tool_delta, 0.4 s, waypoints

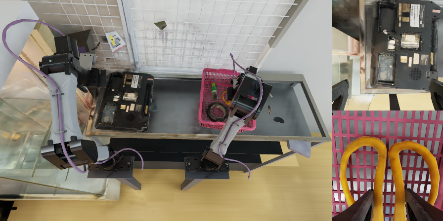R 396 875 544, 3 98 20, 99 0 -11, 34. L -286 595 449, 2 89 46, 100 -1 -2, 90. Camera 896, 2 88 47, 100 -2 0

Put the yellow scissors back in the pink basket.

R511498500501506498466 L500500500
